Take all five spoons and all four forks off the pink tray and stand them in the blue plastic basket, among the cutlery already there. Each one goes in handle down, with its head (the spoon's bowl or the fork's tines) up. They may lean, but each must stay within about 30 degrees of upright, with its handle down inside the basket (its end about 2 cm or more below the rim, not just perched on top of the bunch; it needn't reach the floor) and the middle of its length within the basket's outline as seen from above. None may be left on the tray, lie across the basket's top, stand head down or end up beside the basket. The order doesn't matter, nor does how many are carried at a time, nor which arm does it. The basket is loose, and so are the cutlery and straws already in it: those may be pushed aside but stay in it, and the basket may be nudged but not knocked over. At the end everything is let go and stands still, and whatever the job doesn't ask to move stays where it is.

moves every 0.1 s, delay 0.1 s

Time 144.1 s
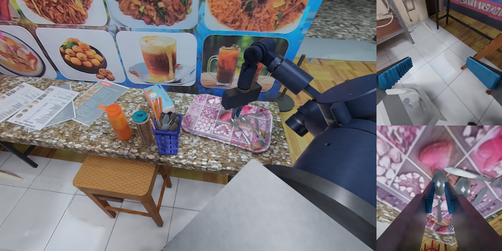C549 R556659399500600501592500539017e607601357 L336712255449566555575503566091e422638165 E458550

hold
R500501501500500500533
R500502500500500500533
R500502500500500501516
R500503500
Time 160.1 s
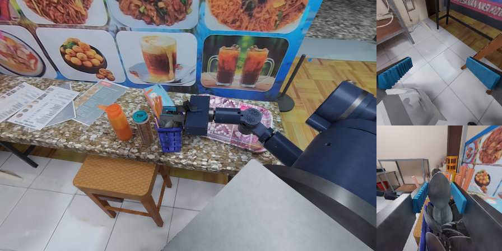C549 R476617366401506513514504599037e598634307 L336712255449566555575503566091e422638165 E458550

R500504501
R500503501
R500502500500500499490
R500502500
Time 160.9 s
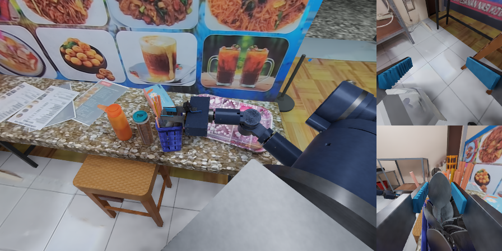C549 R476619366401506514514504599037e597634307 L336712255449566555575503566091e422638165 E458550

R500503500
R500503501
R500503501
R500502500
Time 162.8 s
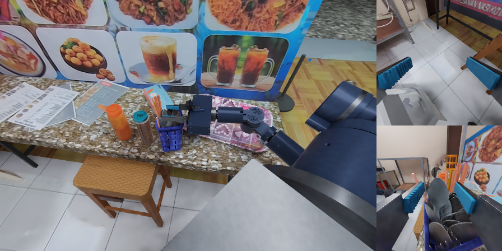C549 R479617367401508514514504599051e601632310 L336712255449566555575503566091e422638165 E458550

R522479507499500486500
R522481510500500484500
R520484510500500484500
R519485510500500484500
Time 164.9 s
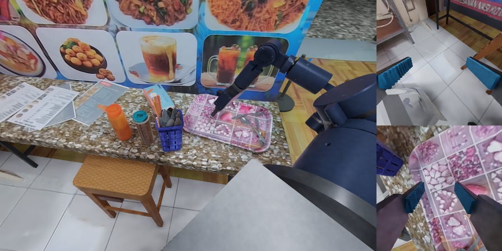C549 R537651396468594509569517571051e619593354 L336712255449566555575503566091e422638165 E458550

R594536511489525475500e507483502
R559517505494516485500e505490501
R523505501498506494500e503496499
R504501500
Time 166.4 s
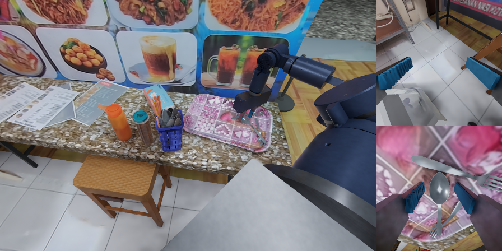C549 R570666401499600501590500543051e621587355 L336712255449566555575503566091e422638165 E458550

R499502501
R499502501
R499502501
R500502500
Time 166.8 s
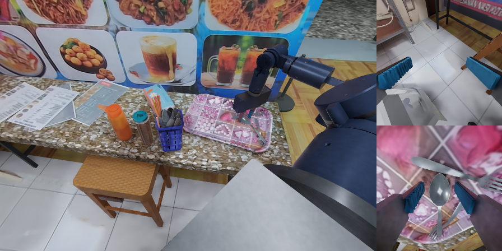C549 R569666402499600501590500543051e621588355 L336712255449566555575503566091e422638165 E458550

R500503500
R500503501
R500502501
R500502500
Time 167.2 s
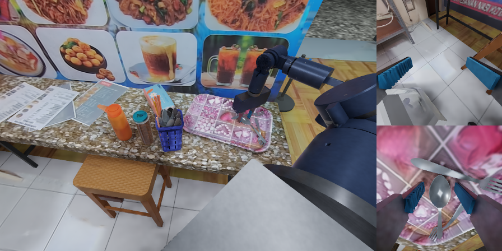C549 R569667402499600501590500543051e621588355 L336712255449566555575503566091e422638165 E458550

R500502500
R500503500
R500503501
R499502500
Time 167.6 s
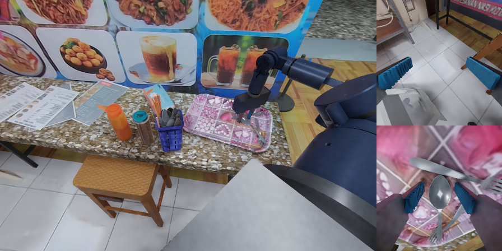C549 R569668402499600501590500543051e621588355 L336712255449566555575503566091e422638165 E458550

R499502500
R500503501
R500502501
R500502500
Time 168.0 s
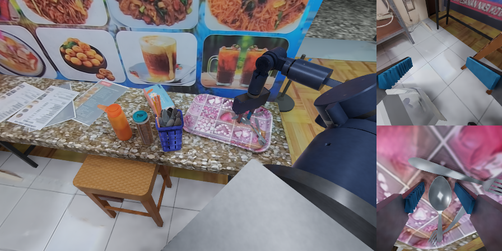C549 R569669402499600501590500543051e621589355 L336712255449566555575503566091e422638165 E458550

R500503500
R500503500
R500502501
R500500500
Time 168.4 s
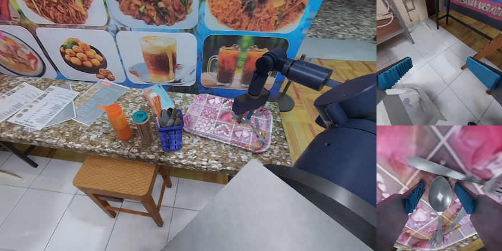C549 R569670402499600501590500543051e621589355 L336712255449566555575503566091e422638165 E458550

hold
hold
R500499501
R500498501
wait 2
R500500500500500500460
R500500500500500500460
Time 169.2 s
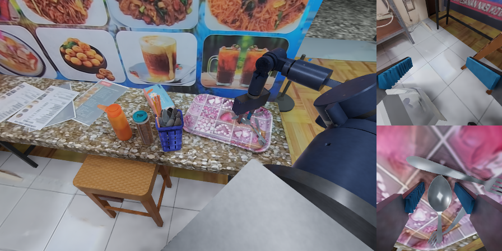C549 R569670402499600501590500543044e621589355 L336712255449566555575503566091e422638165 E458550

R500500500500500500464
R500500500500500500464
R500500500500500500464
hold
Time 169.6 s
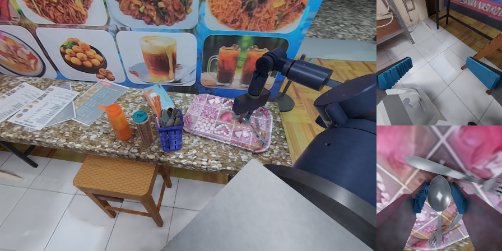C549 R570670402499600501590500543037e621588355 L336712255449566555575503566091e422638165 E458550

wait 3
R499495500
R497490499501499501490
R496481499503497502490
R496475498504496502490
R489470496508493504490
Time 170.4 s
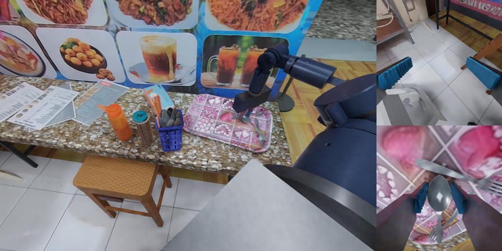C549 R568664402498600504589500546036e623586354 L336712255449566555575503566091e422638165 E458550

R481467493512489506490
R477466490512488508490
R474466489512487508490
R472465488512487509490
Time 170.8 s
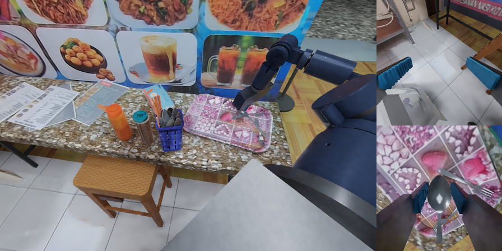C549 R560650398486597519580500560036e630580350 L336712255449566555575503566091e422638165 E458550

R470464487511488509490
R468465486510488510490
R466464486510487510490
R465464484510488511490
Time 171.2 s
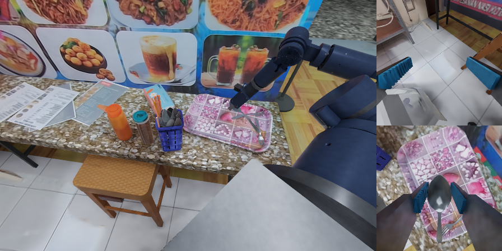C549 R546634392468590530568500574037e636574347 L336712256449566555575503566091e422638165 E458550

R463463484510488512490
R462464483509487511490
R461463483508487512490
R459462483507488513490
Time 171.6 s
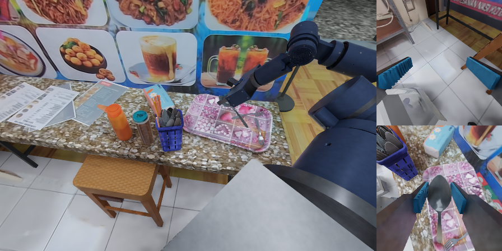C549 R531619385447578534553499585037e637573346 L336712255449566555575503566091e422638165 E458550

R459463482506488513490
R458463482506488513490
R458463482506488514490
R457463481505488514490
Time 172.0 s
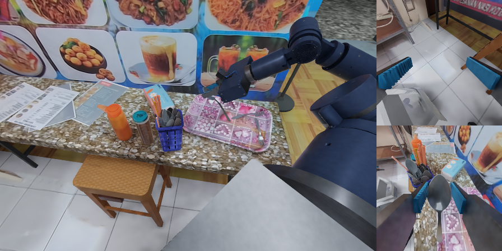C549 R513603378428563529537499593037e632579348 L336712255449566555575503566091e422638165 E458550

R457464480504488514490
R456463480504488514490
R457464480503488514490
R457465480502488514490
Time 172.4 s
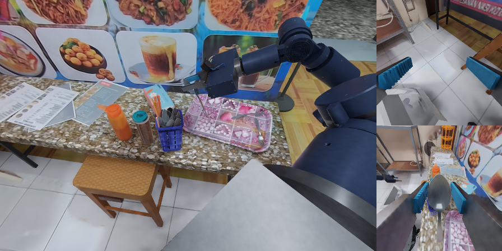C549 R495588369412545518519498598037e622589354 L336712255449566555575503566091e422638165 E458550

R456466480501488514490
R461470482501490512490
R466474484500491510490
R476481489500493507490
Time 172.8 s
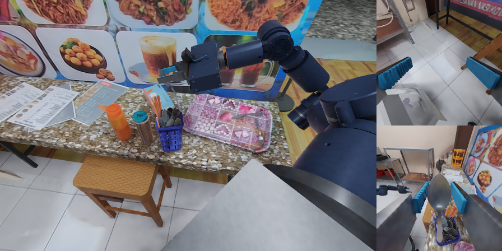C549 R478574361404528504503499600037e607596360 L336712255449566555575503566091e422638165 E458550

R485487492500496505490
R493494496
R498499499
hold
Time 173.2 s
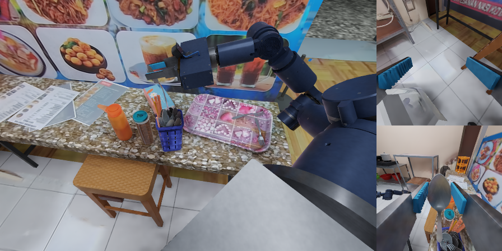C549 R473570358402522498498499600037e601599361 L336712255449566555575503566091e422638165 E458550

hold
R501501502500500501490
R503502504500500503490
R504503505499500504490
R505504506498500505490
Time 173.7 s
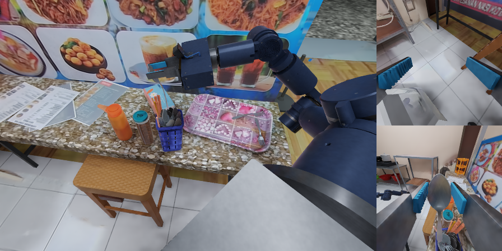C549 R473570359402519499498498600037e602601359 L336712255449566555575503566091e422638165 E458550

R505504506498500505490
R505504507499500504490
R505504507499500504490
R505504506498500505490
